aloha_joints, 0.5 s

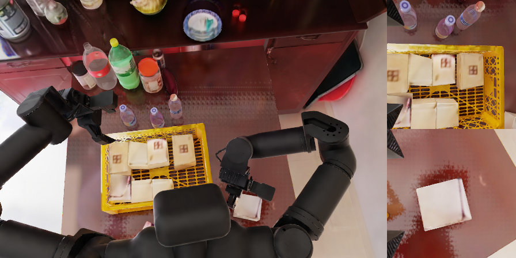R joints 88 -135 -63 -127 43 -62 63, 199 -189 137, -5 -13 -99, -87 50 -2, 98. L joints 60 113 67 -114 39 39 -67, 433 238 332, 0 -34 -94, -100 0 0, 103. Camera 17 -20 1313, 37 -2 -93, -9 -100 -2
[1.041, 1.965, 1.164, -1.990, 0.675, 0.686, -1.164, 1.00, 1.534, -2.359, -1.107, -2.220, 0.743, -1.074, 1.098, 0.95]

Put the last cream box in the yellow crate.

[1.041, 1.965, 1.164, -1.990, 0.675, 0.686, -1.164, 1.00, 1.587, -2.298, -1.064, -2.330, 0.898, -1.166, 1.082, 0.96]
